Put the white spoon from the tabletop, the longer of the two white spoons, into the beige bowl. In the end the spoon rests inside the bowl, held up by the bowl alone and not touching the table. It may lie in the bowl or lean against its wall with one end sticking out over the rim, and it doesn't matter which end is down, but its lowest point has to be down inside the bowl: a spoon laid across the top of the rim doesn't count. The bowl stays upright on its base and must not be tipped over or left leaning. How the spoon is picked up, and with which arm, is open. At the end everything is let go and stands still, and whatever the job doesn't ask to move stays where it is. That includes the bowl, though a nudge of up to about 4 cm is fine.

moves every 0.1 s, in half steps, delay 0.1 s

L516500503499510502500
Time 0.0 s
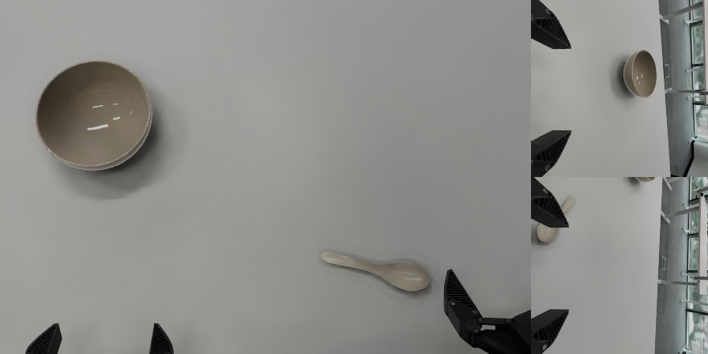C573 R566692291477557579596500529108e601621164 L457695273501558581600499500108e454622143

L531502508496522505500
L548500514496532507500
L555496518496536507500
L558496517496536507500
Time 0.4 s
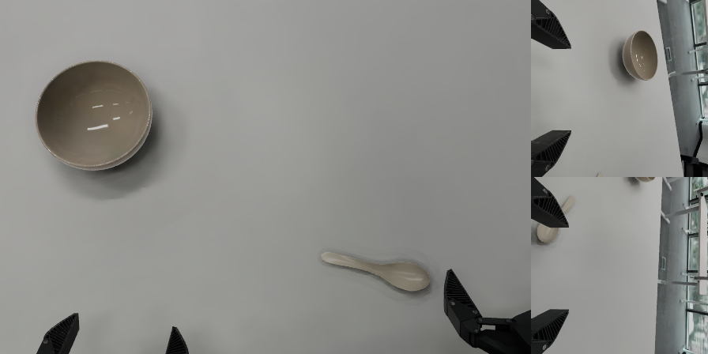C573 R566692291477557579596500529108e601621164 L466697274514562577598503480108e446624147

L555494518497536508500
L558496517498538506500e432520551
L557496519496538507500e432522559
L557496519496538507500
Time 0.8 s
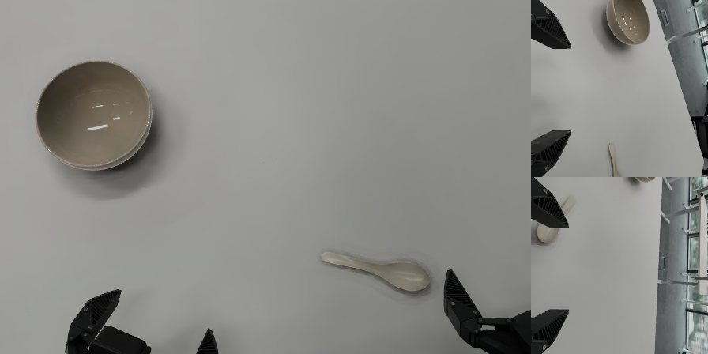C573 R566692291477557579596500529108e601621164 L477697276530566569589506455108e434628156

L558492522497538508500
L555496518497538508492
L557494519497538508492
L555498518497536508489
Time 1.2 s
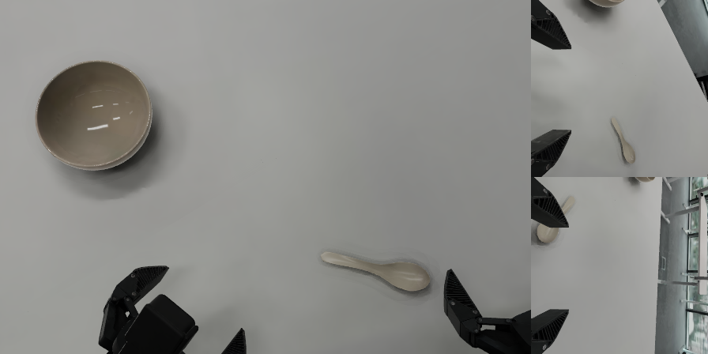C573 R566692291477557579596500529108e601621164 L489697279544570556573508432104e424633171

L555498518497536508492
L553502518496538507491
L552502520497538508493
L550502521497536509491
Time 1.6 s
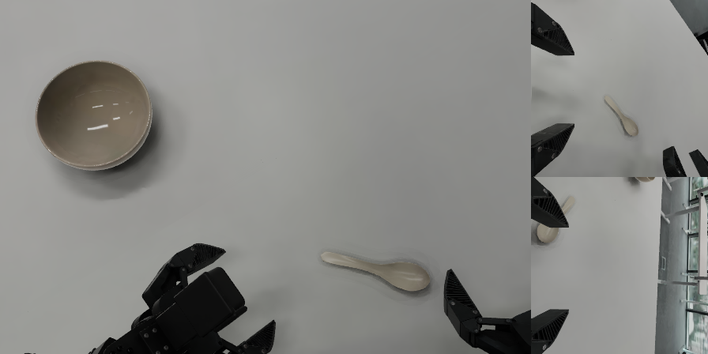C573 R566692291477557579596500529108e601621164 L500697281554574541552508415093e419638189

L553504518497536509494
L554504522497538508491
L554506520496538507494
L552506522497536508491
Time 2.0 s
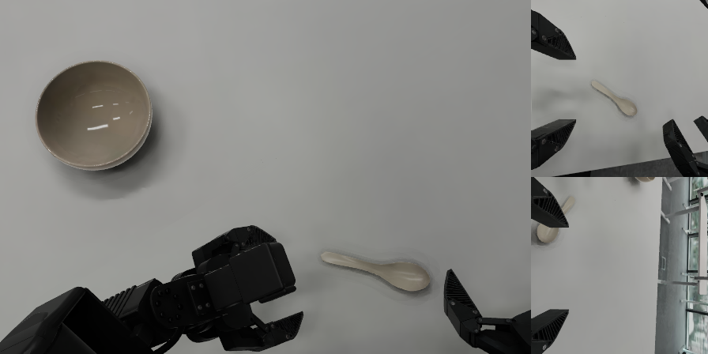C573 R566692291477557579596500529108e601621164 L512699284558579520524506403083e420641211

L552508520497536508493
L551514517497538509491
L549514518497536508493
L529508514498520506500
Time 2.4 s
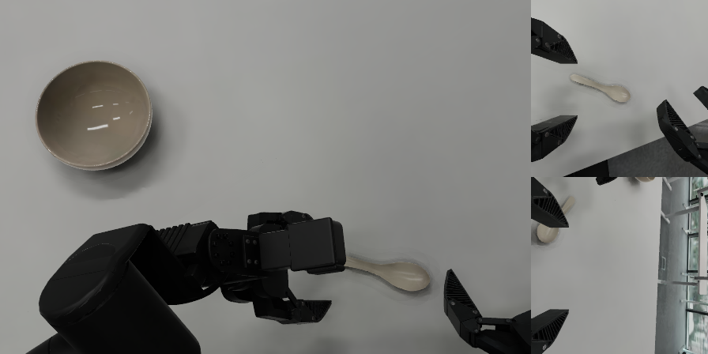C573 R566692291477557579596500529108e601621164 L522701286558582503500504400074e425641227

L521510513498518506500
L527514509496522505500
L527514513499520504500
L518510510499514504500
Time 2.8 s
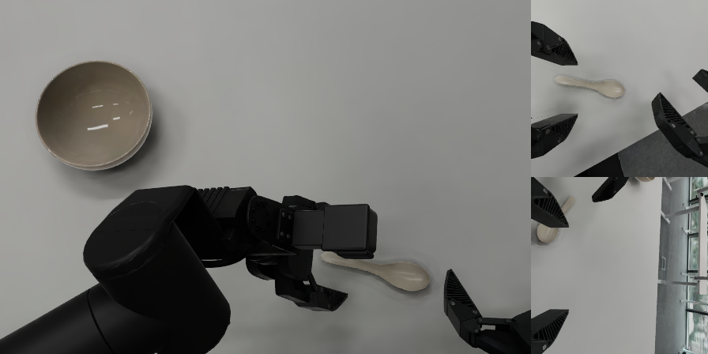C573 R566692291477557579596500529108e601621164 L527703287555583495488502401073e429640235

L513510506499510504500
L511508506499510502500
L511508504499510502500
L509508505499510502500
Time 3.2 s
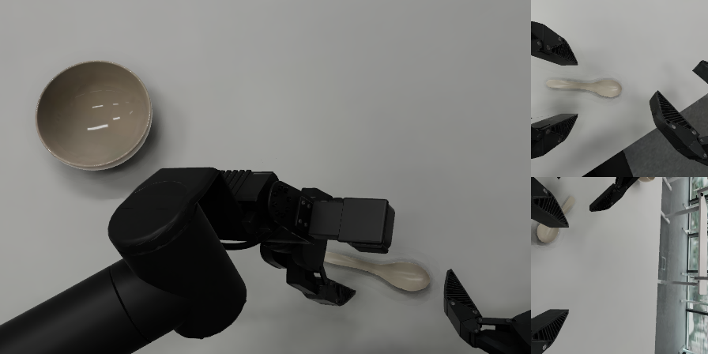C573 R566692291477557579596500529108e601621164 L530705288553584489479501402073e433639240

L511508504499510502500
L511510506499508504500
L508506503
hold
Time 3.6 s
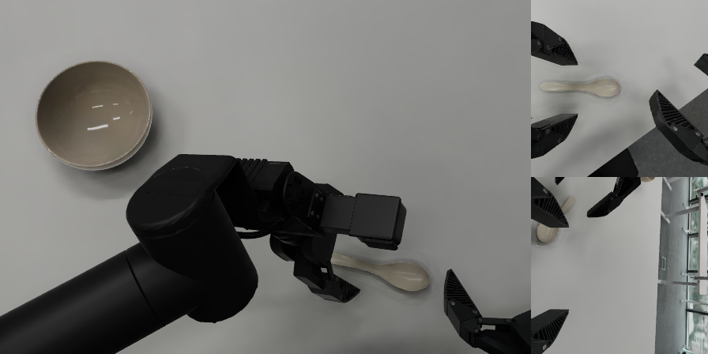C573 R566692291477557579596500529108e601621164 L532707288552585487475500403073e435639243

hold
hold
hold
L501514503500500500477
L505526504500500500477
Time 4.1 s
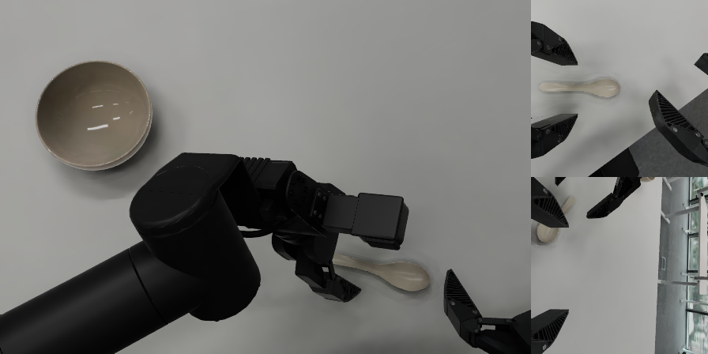C573 R566692291477557579596500529108e601621164 L532708289551585487475500403062e436639243

L506524502500500500482
L507520498500500500476
L507518498500500500481
L506518496500500500486
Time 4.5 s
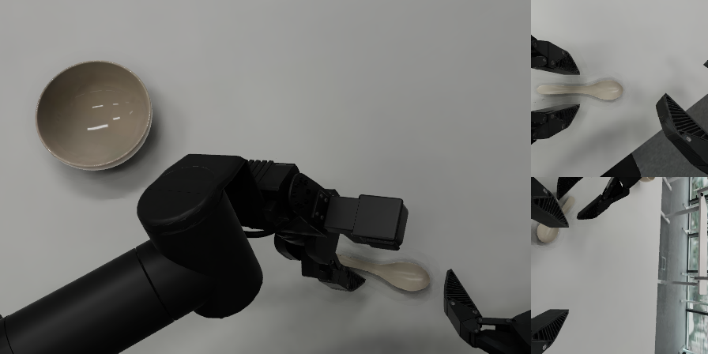C573 R566692291477557579596500529108e601621164 L533712289551585487475500403037e437640243

L504512499500500500495
L505512497
L505514497
L505516497
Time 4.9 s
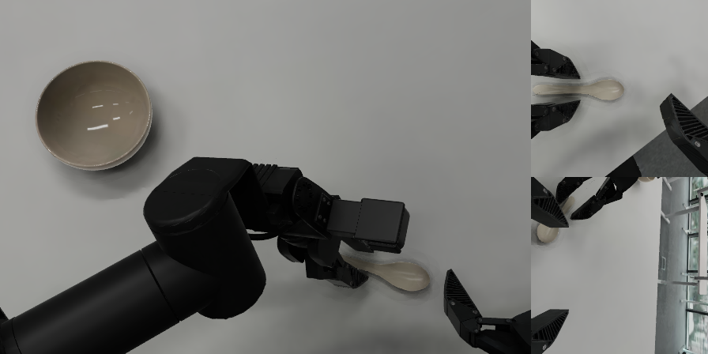C573 R566692291477557579596500529108e601621164 L533715289551585487475500403033e438641243

L505512497
L503506499501500498467
L503502499501500498468
L498502499500498500477
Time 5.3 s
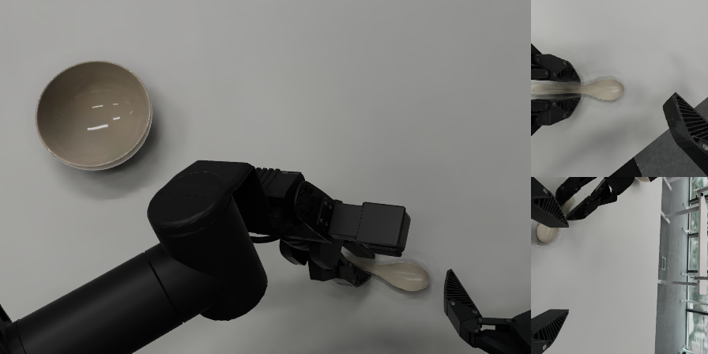C573 R566692291477557579596500529108e601621164 L534716289552585486474500403012e439641243

L498502499500498500489
L498502499500500500489
L498502499500500500489
hold
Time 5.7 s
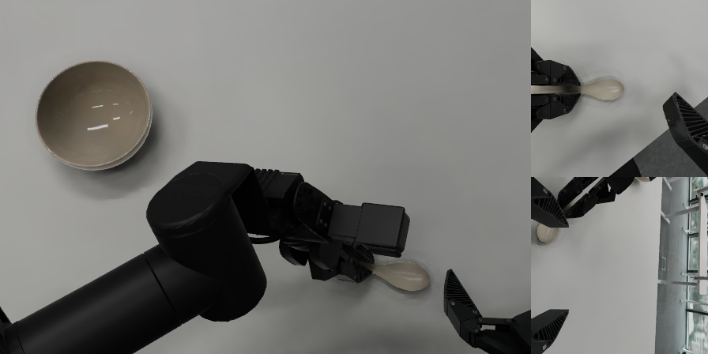C573 R566692291477557579596500529108e601621164 L534716289552584487474501403012e438641242

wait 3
L496478501
L492456504
L478422516501494504490
L460404527501486509490
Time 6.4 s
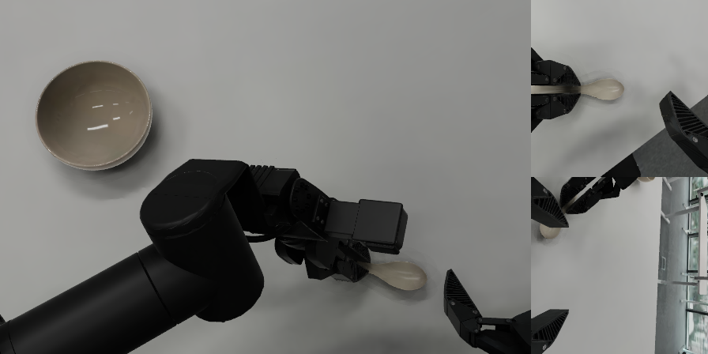C573 R566692291477557579596500529108e601621164 L529707290549586488479498402012e435638243

L441408537503484511490
L427422541503484511490
L429444542501484511490
L437458536501486509490
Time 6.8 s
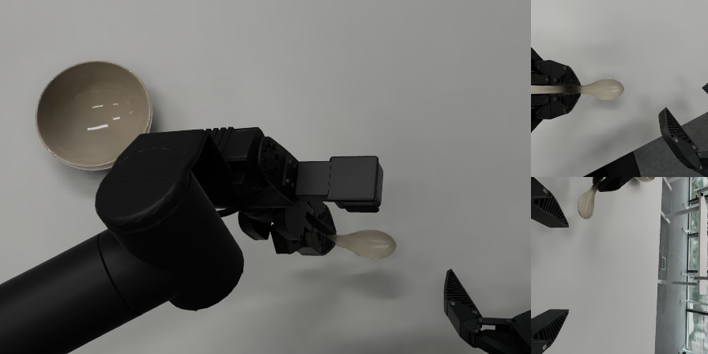C573 R566692291477557579596500529108e601621164 L516695296543590492490496401012e429634245

L443464532502490507490
L466476520503494505490
L465480522501494504490
L452478524500492506490
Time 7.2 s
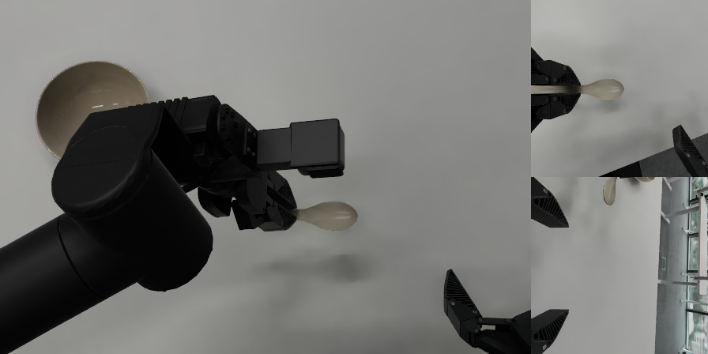C573 R566692291477557579596500529108e601621164 L507691300539592495497496400012e424630246

L435476535501488509490
L463482523501492504490
L463486521501492504490
L448486525499490508490
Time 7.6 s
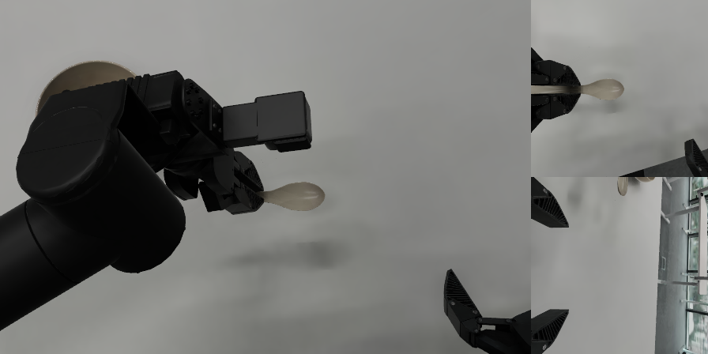C573 R566692291477557579596500529108e601621164 L497688305535594497504496400012e421626247

L434484535501488511490
L460486525501494504490
L461490523501494504490
L448490525500490506490
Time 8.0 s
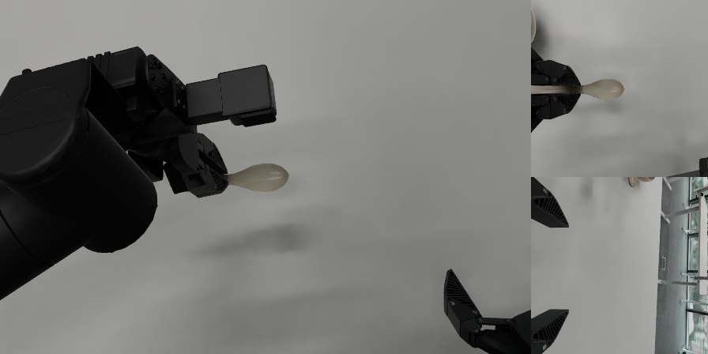C573 R566692291477557579596500529108e601621164 L486686310530595499511495401012e418623247

L434488533501488509490
L459490522500492506490
L461492523500492506490
L449494527500490506490
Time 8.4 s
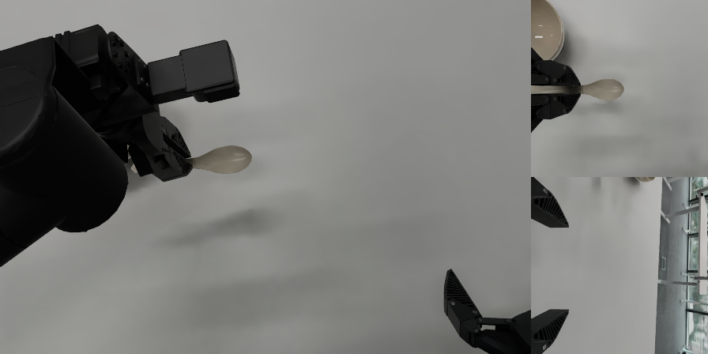C573 R566692291477557579596500529108e601621164 L476685315525597501518496402012e416620247

L434494535499488508490
L459494522500494506490
L461496523500494506490
L449500525500492506490
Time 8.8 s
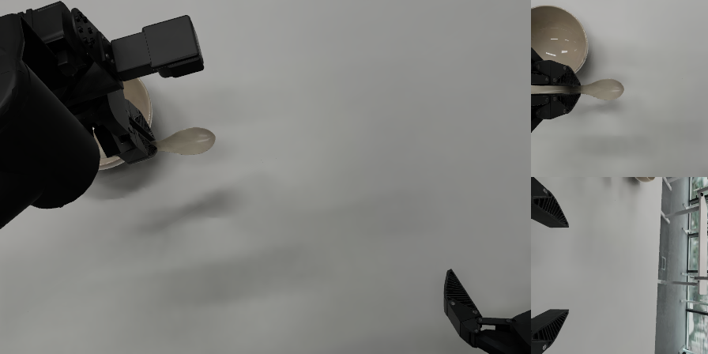C573 R566692291477557579596500529108e601621164 L463685320519598502526497404012e414617248

L432498532501488509490
L459496522500492506490
L461498521500492506490
L453502527500492506490
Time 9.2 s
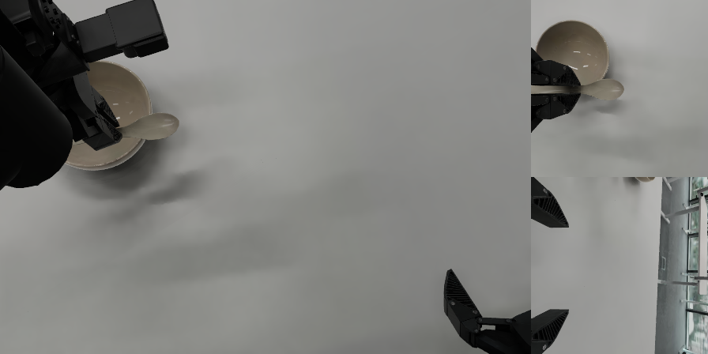C573 R566692291477557579596500529108e601621164 L454686324515599503533498405012e414615248

L446502528500490506490
L461500523501492504490
L473502518501496504490
L477502518501496504490
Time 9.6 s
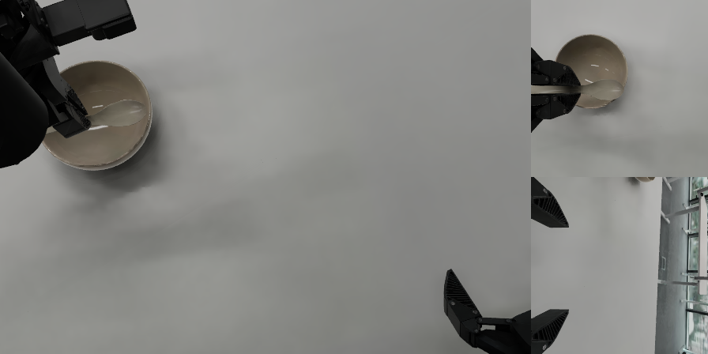C573 R566692291477557579596500529108e601621164 L444687328510599503538499408012e414614249

L480502515
L485500512499498502490
L488498511
L492498510501498503490
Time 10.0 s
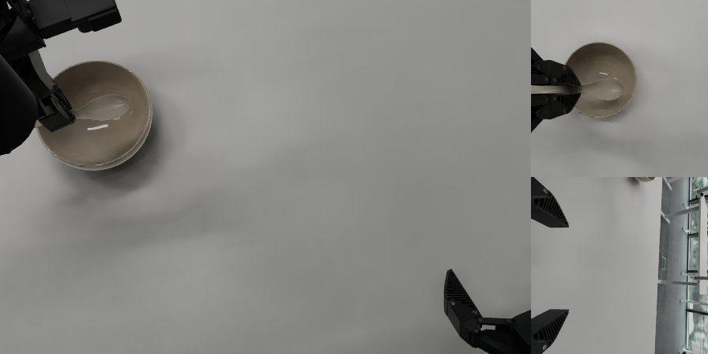C573 R566692291477557579596500529108e601621164 L440688330508600503541499409012e414614250

L493498508
L495500509
L492500510500500500490
L497498509
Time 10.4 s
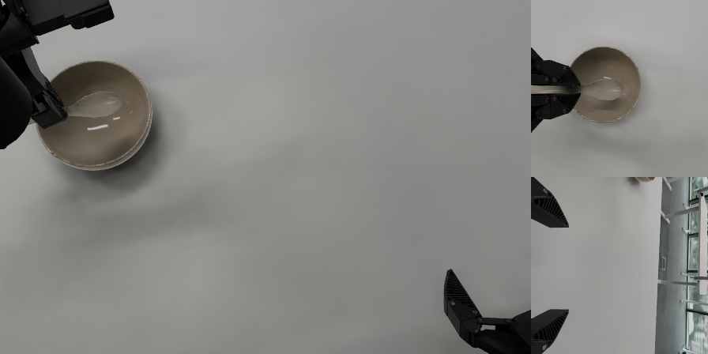C573 R566692291477557579596500529108e601621164 L437688331507600503542500409012e415614251

L504496506
L508496503
L508496503
L508496503
L508496503
L508496503
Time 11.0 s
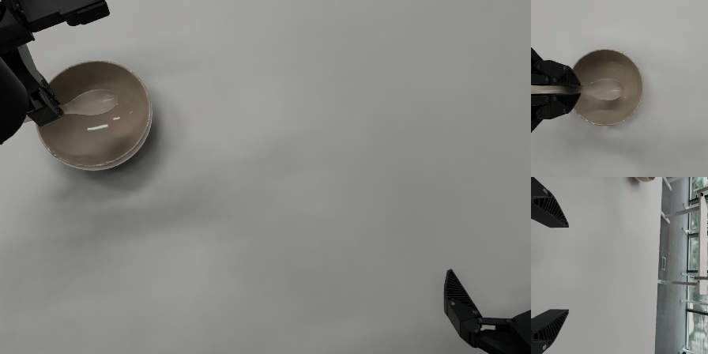C573 R566692291477557579596500529108e601621164 L437688332507600503542500409012e415613251

L506498502
hold
hold
hold
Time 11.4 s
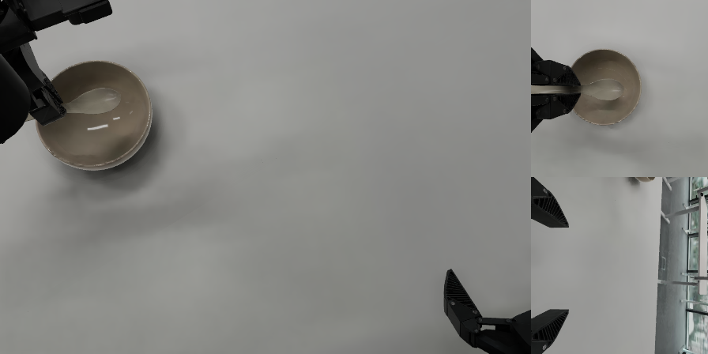C573 R566692291477557579596500529108e601621164 L438688332507600503542500409012e416614251

hold
L503524505
L504546508
L503550503
L498542499
L497534501
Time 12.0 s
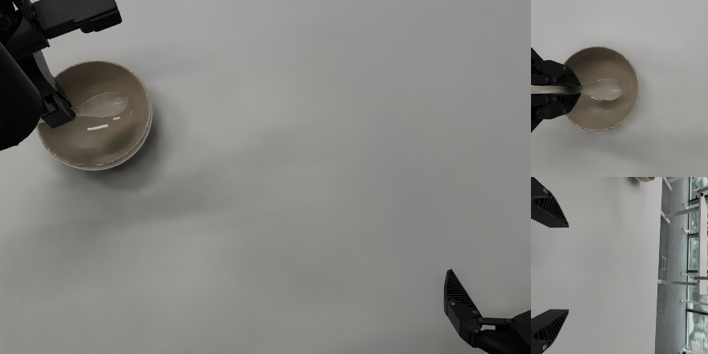C573 R566692291477557579596500529108e601621164 L439696334507600504542500409012e418617252

L497532497
L499526497
L497522497
L498518499
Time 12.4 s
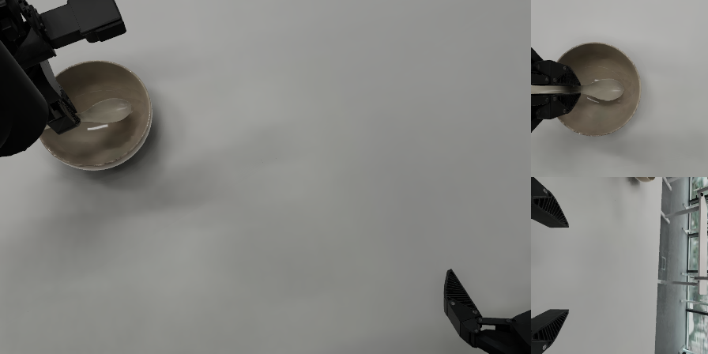C573 R566692291477557579596500529108e601621164 L439700334507600503542500409012e420618252

L498518499
L498518499
L497518497
L497512497
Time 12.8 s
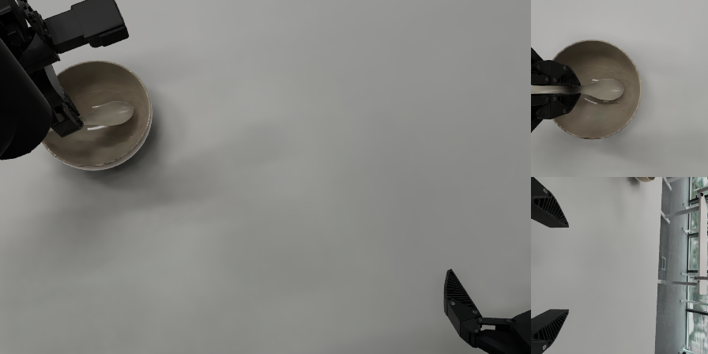C573 R566692291477557579596500529108e601621164 L439703334507600503542500409012e421620252

L497508497
L498504499
L498504499
L498504499
L496504499
hold
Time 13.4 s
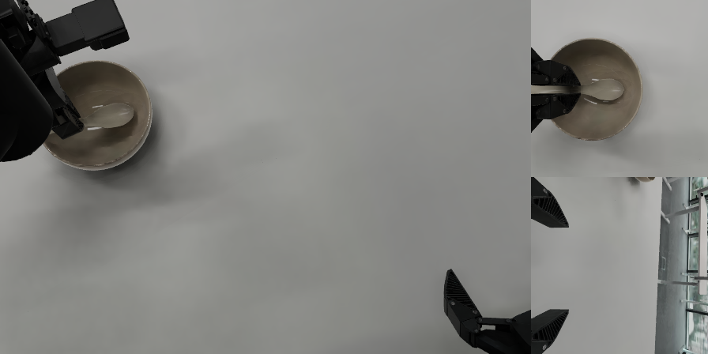C573 R566692291477557579596500529108e601621164 L438704334507600503542500409012e421620252

hold
hold
L498500499499498502521
L500500500500498500521
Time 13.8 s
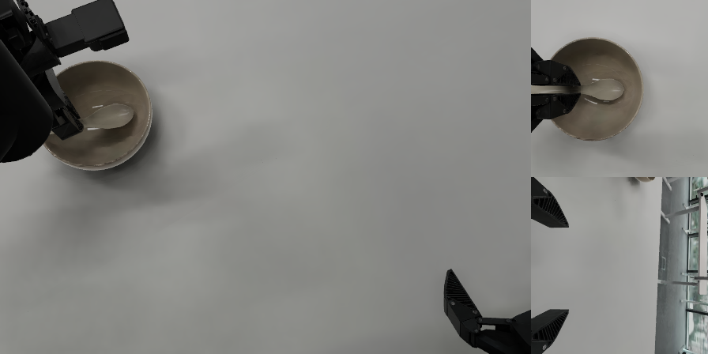C573 R566692291477557579596500529108e601621164 L438704333507600503543500409014e421620252

L500500500500500500518
L500500500500500500507
hold
hold
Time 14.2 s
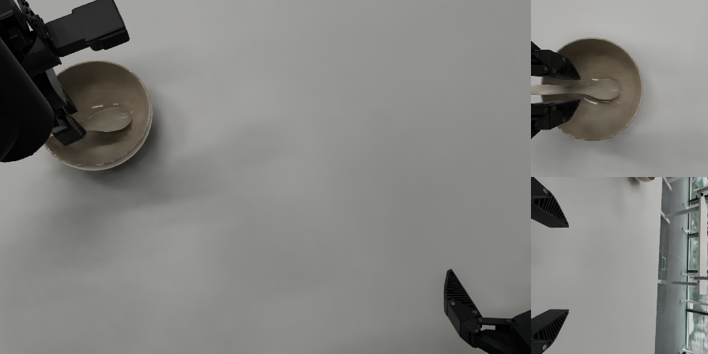C573 R566692291477557579596500529108e601621164 L438704334507600503542500409031e421620252

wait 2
L498474499
L498450499
L498414506502502501529
L499394504502502501529
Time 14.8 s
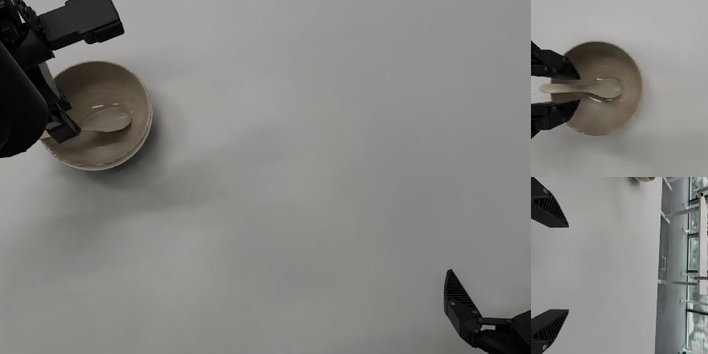C573 R566692291477557579596500529108e601621164 L438696332507600502543499410038e418616252

L498388506504500501522
L498394506502500501508
L501436504
L500476506
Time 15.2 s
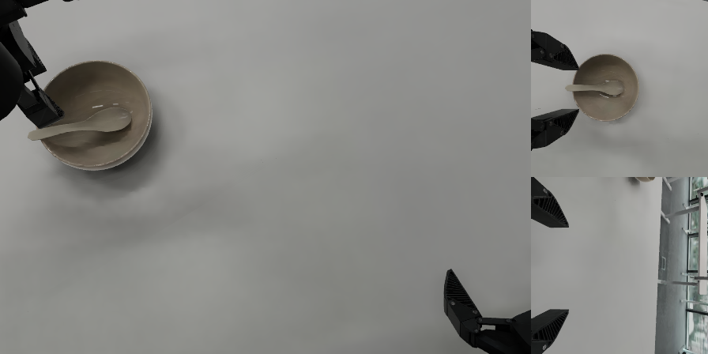C573 R566692291477557579596500529108e601621164 L437677333507600503543500410060e414610253

hold
hold
hold
hold
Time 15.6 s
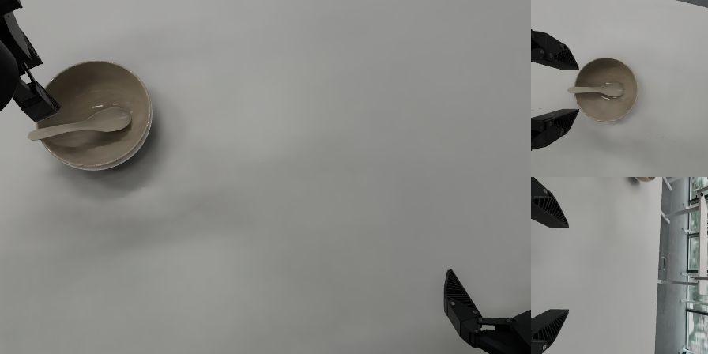C573 R566692291477557579596500529108e601621164 L437677333506600503543500410060e414609253

hold
hold
hold
hold
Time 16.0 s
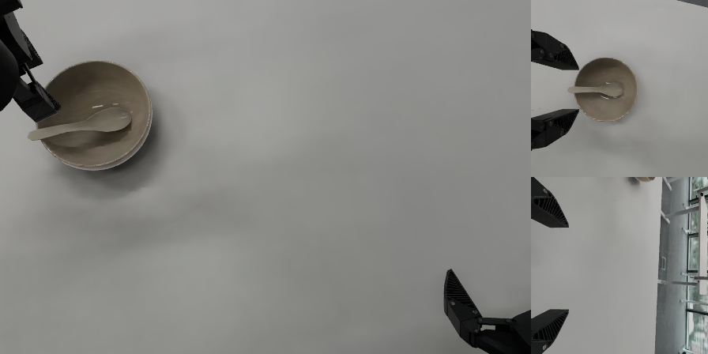C573 R566692291477557579596500529108e601621164 L438677333507600503543500410060e414609253

hold
hold
hold
hold
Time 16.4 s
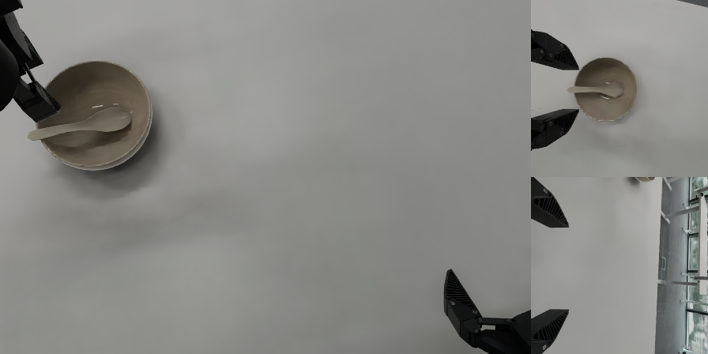C573 R566692291477557579596500529108e601621164 L438677333507600503543500410060e414609253

done
